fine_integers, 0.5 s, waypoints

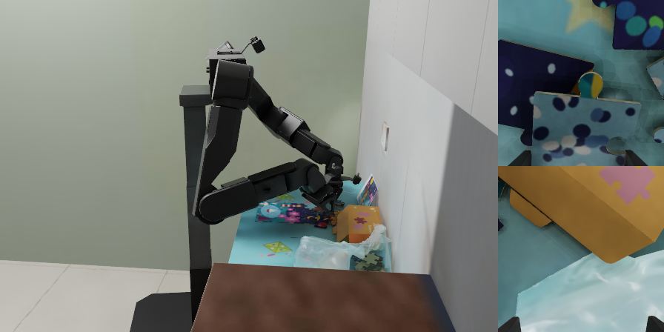R 417 -200 141, 45 21 -87, 42 -91 -1, 62. L 521 107 30, -1 -1 -100, -15 -99 1, 45. Base. Camera 55 -1615 811, 7 94 -34, 100 -8 0
41704,-19951,14144,-28619,-6223,-7542,6208,52130,10668,3019,31183,-2422,-198,4465,0,0,0

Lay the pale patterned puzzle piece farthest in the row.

41704,-19952,14142,-28620,-6218,-7553,6178,60119,24881,5218,29548,-6066,5146,4076,0,0,1
